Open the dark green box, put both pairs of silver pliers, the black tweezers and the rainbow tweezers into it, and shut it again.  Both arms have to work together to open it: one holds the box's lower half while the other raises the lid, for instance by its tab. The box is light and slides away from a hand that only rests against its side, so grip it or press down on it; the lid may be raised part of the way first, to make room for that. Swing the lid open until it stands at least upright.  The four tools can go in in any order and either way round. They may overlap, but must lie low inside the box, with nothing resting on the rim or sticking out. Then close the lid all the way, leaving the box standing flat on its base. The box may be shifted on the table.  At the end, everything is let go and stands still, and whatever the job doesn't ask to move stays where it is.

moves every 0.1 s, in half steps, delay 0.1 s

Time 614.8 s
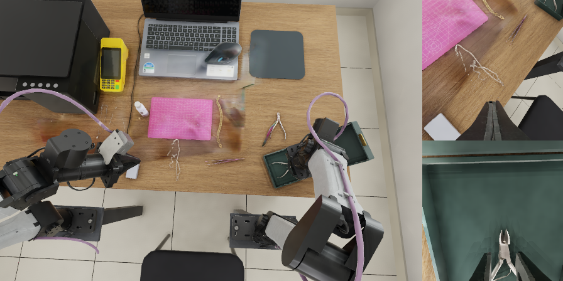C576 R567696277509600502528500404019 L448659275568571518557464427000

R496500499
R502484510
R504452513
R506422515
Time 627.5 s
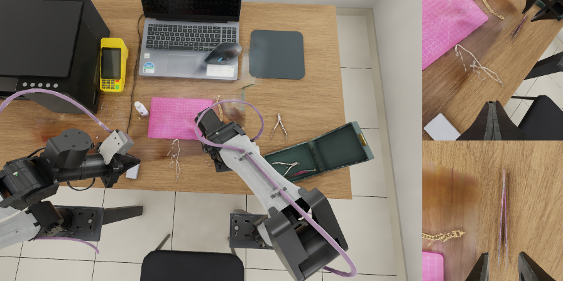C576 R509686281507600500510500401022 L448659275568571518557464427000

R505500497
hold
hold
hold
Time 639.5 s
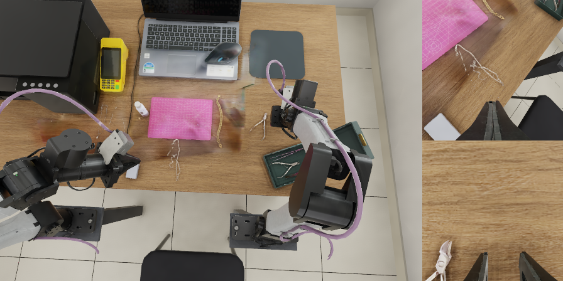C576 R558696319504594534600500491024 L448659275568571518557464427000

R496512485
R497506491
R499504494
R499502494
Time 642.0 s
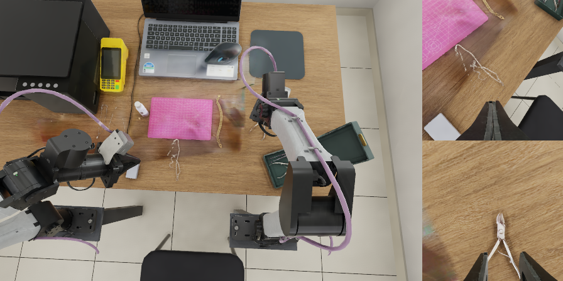C576 R544688316513596526590499456024 L448659275568571518557464427000

R512482514507508495500
R510484514507506497500
R507488509
R503492505
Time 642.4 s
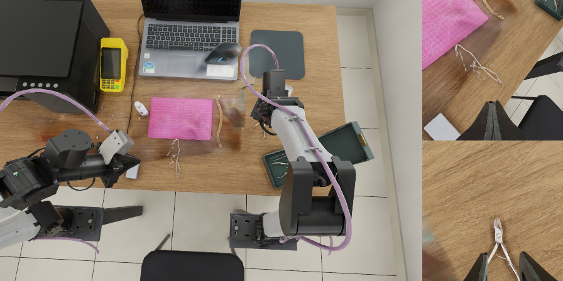C576 R545687317515595527588499453024 L448659275568571518557464427000

R502494502
R502494502
R502494502
R500494502
R497494504
R500494502
R500496502
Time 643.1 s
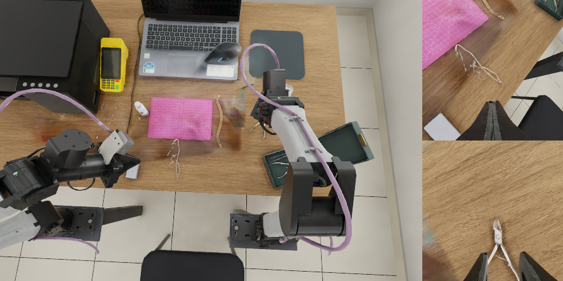C576 R545687317516595527588499453024 L448659275568571518557464427000

hold
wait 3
R498516500
R498532500500496500500
R496556499
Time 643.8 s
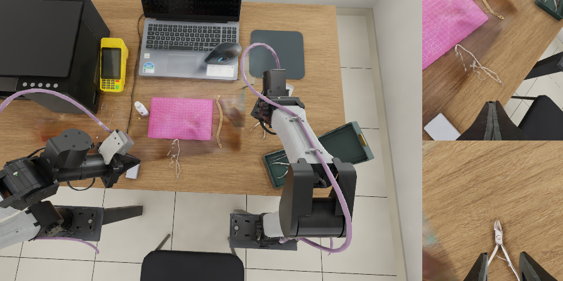C576 R545686318516594529588500452024 L448659275568571518557464427000

R497580493
R496584487494496499500
R498572488494496499500
R499550492
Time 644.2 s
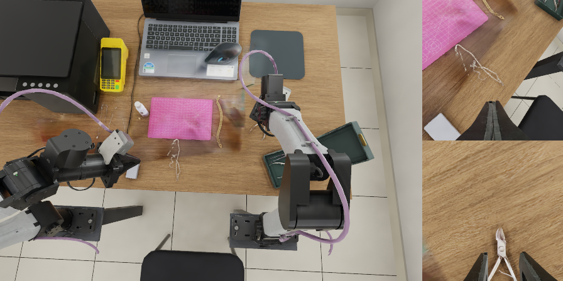C576 R545693318516594530588500453024 L448659275568571518557464427000

R499538496
R499536492494498501500
R498536484492498501500
R499536482490498500500
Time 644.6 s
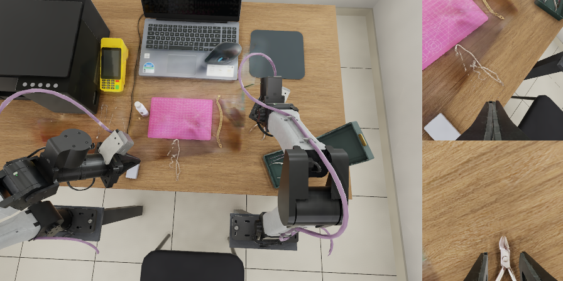C576 R545695320516593532588501453024 L448659275568571518557464427000

R497532481492496501500
R497532481490498500500
R497532479490498500500
R499528482492498501500
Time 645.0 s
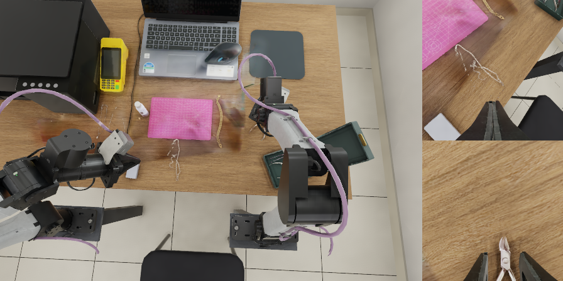C576 R545696319516594531588500453024 L448659275568571518557464427000

R498518486494498501500
R499508496
R498504498
R498504498
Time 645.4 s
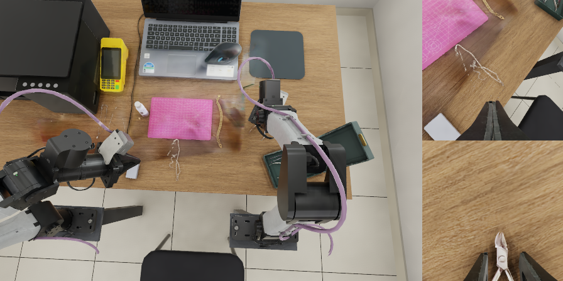C576 R545698318516594529589499454024 L448659275568571518557464427000

R498504498
R498504498
R498504498
R498504498
R498504498
R498504498
hold
R500504498498500500495
R500504498498500500495
R500504498498500500490
R503502496498500498490
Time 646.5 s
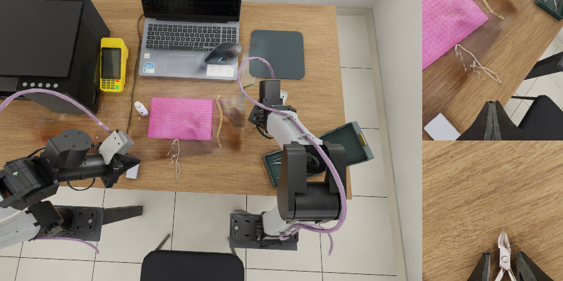C576 R545698318515594529589500454019 L448659275568571518557464427000

R503502494498500498491
R501498494498500498494
R501498494498500498495
R503498492496502497495
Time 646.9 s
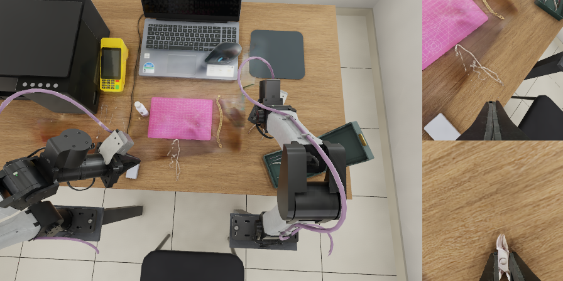C576 R545698318514594530589501455009 L448659275568571518557464427000

R503498492496502497495
R505498493496502497495
R503480492496502497505
R503464492
R505434493
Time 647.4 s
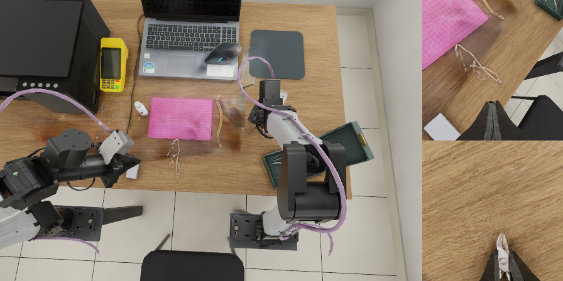C576 R545698318514595529589500455008 L448659275568571518557464427000

R507402495
R525384484507516497500
R543376470510530498500
R573410430509552497500
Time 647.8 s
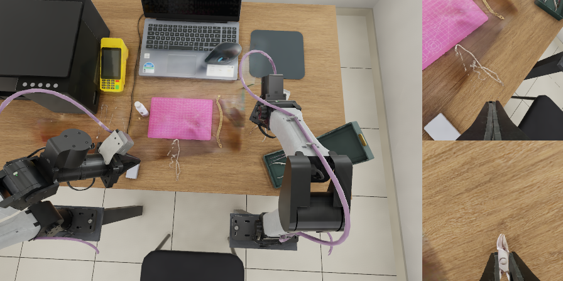C576 R545690315515596525588499453008 L448659275568571518557464427000

R598444400505572497500
R612472376501582494500
R612486365499586494500
R605484381503582492500
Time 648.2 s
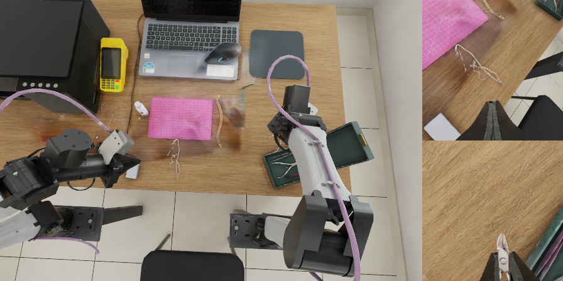C576 R559683299522596519569499427008 L448659275568571518557464427000

R597480394505578493500
R577478421507562491500
R560480438505548491500
R536480465505528491500
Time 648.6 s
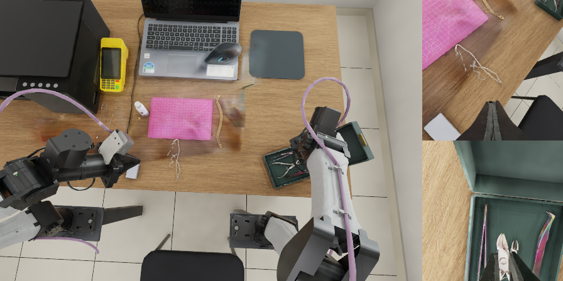C576 R573683283527596509537498407008 L448659275568571518557464427000

R521480483505516493500
R513480494505510493500
R513480496505506493500
R512480498505506493500
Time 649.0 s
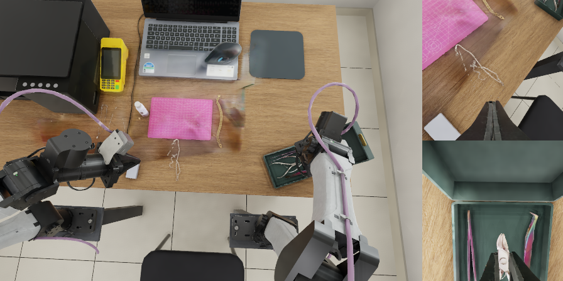C576 R574684280528596507531498405008 L448659275568571518557464427000

R510480498503506492500
R510482498503504492500
R508486499501504494500
R506492501
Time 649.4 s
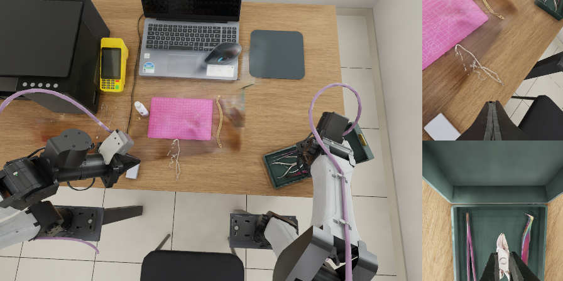C576 R575682279530595508529499404008 L448659275568571518557464427000

R504494503
R503496505
R501496506
R501496506
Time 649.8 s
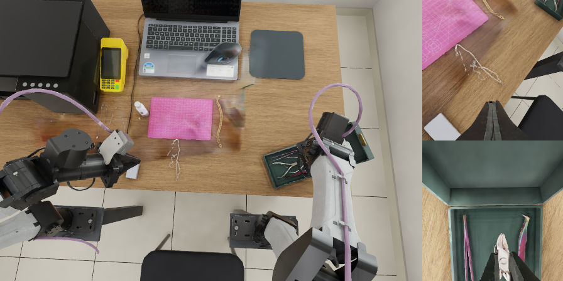C576 R576682279531595507528498404008 L448659275568571518557464427000

R501496506
R501496504
hold
hold
hold
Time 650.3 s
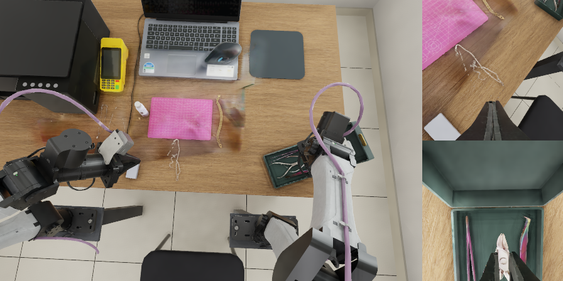C576 R576681279532595508528498404008 L449660275568571518557464427000

hold
R500514500 L512502500
R498528500 L524504500498498498500
R498552498 L546508503
R495574493 L562508505497496495500
R495580491 L571504509499494494500
R496570497 L577496514500492490500
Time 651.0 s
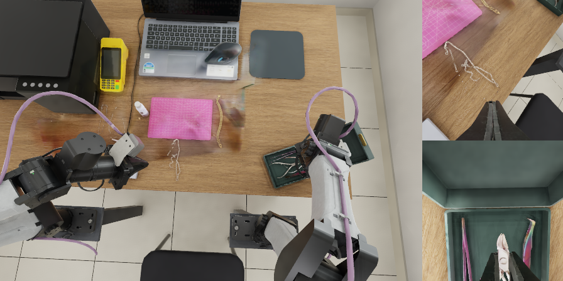C576 R576687279531595507528498404008 L454664273567573514557462427000

R503552507 L580488516502492486500
R507540507 L582488519502490486500
R509530505 L582490517502490488500
R508524501 L582492517502490488500
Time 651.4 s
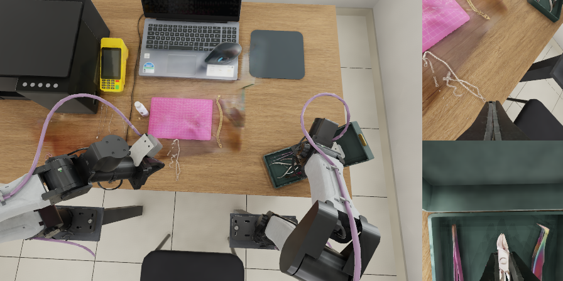C576 R576694280532595507528498404008 L465666273568572513557459429000

R503520494500500500514 L583494515502492488500
R499520492500498502510 L581496514502492488500
R499508494498498502506 L581498514500492488500
R501500496 L581498514500492488500
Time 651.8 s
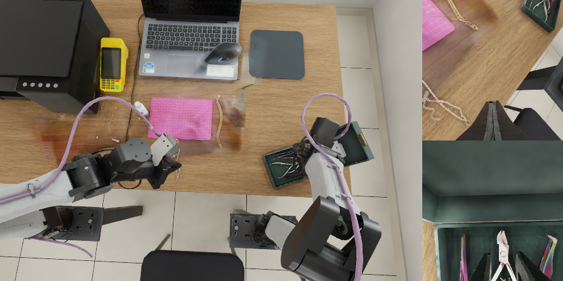C576 R578694281533594509527500404019 L477669273569571513557456431000

R498464498495496503500 L581500512500492490500
R500430498495496503500 L581500511502492490500
R493400495491480507508 L579502510502492490500
R482392485484464510508 L577504510500492490500
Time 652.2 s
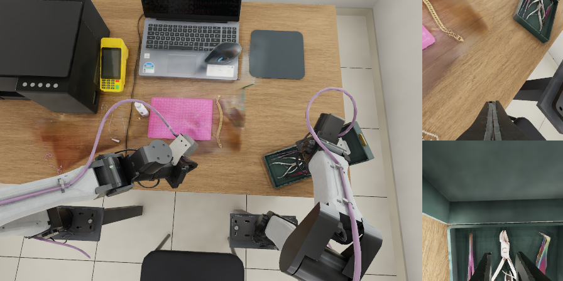C576 R579687283533594510527501404019 L488671274571569513558454433000

R464410470473442518519 L577506512499492492500
R452432460464426525515 L577508510499492492500
R452446458458414526522 L578510508499494492500
R457448465460408526514 L576512508499494492500
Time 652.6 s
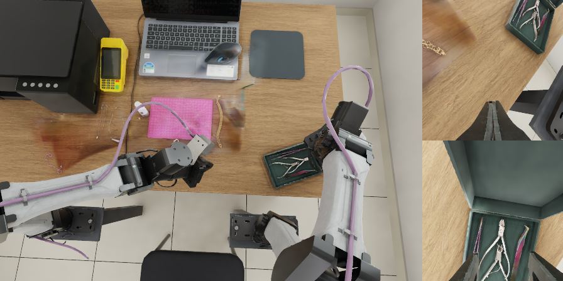C576 R578669283528595511549495413042 L499674274572568513558451435000

R476442474462404521521 L576514508499494492500
R489442480465402519514 L576514508499494492500
R508440489467400515521 L576516508499494494500
R521436495470398512514 L574518505499494494500
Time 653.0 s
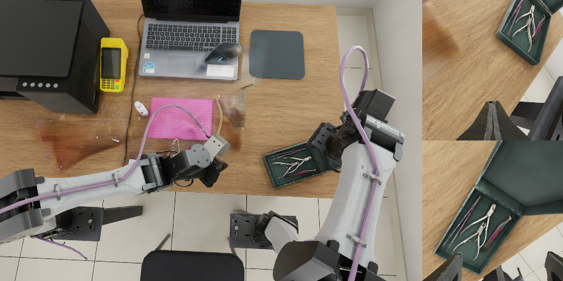C576 R578657282520598507580487442068 L510677274574566512557448436000

R538450502472396508517 L574520505499494494500
R548466505474396508510 L572524505499494494500
R557502511474400508508 L568524504499494496500
R564526516478404509500 L564520506499494496500
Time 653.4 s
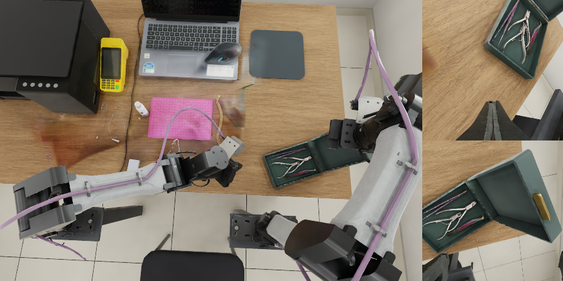C576 R589646284520598504597481483087 L521681274575565512557446438000

R554540518482420509500 L550516506501494496500
R544540519489434508500 L536514504
R521528519497454508500 L520514503
R505516517501470506500 L512510504
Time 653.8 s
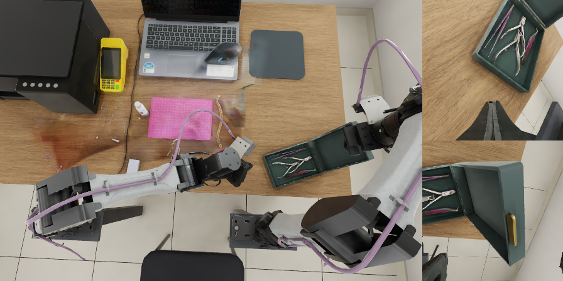C576 R599650285517599500597483518088 L529683274576563513556444439000

R496510512503482507500 L508508503
R494510511503490507500 L507508505
R494510511503492509500 L508508503
R493510509503494509500 L506508503
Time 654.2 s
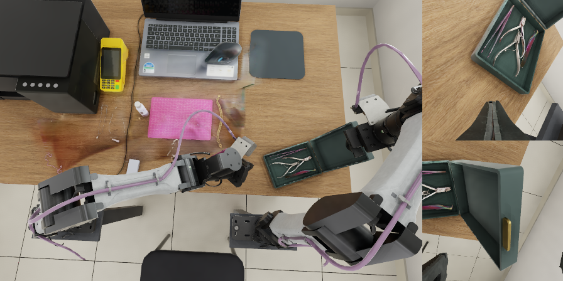C576 R600650286517599501595483526088 L529683274576563513557444439000

R495510509503496507500 L504508503
R495510503501498506500 L502506500
R498508502
R498506500
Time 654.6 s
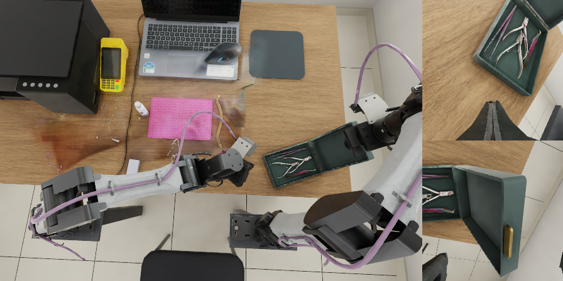C576 R599651287514599503595485528088 L530684275576564514558445440000

R498504498
hold
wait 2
R500506498 L514504502
R500514498 L527510506
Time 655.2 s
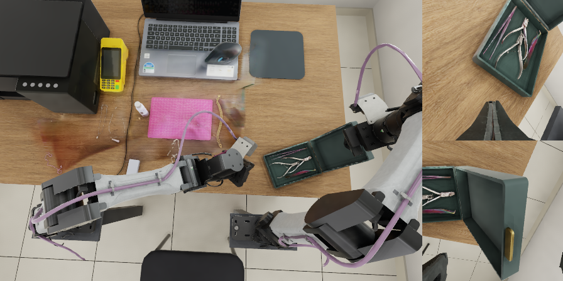C576 R599652288513599503595486528088 L530684275576563515558445440000

R500524498498500502500 L547518509
R500534498497500504500 L553528510
R502538498 L553532508497500506500
R502542500499500504500 L547534507497500508500
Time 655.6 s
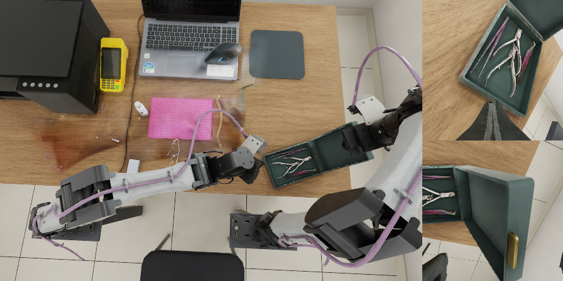C576 R599654287513599502595487528088 L539685277578561515556443439000

R502542502499500506500 L534532505497500508500
R503542505 L520532503497500508500
R503542505499500504500 L504538501496500510500
R502542502499500506500 L498542500499500508500
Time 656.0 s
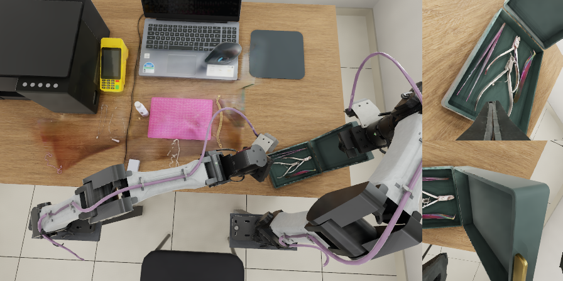C576 R599660287511599502596489527088 L547688278578561515556443439000

R502538502 L494548497499500508500
R502536502499498504500 L492550497
R500530500 L494546497
R500524502 L496540499
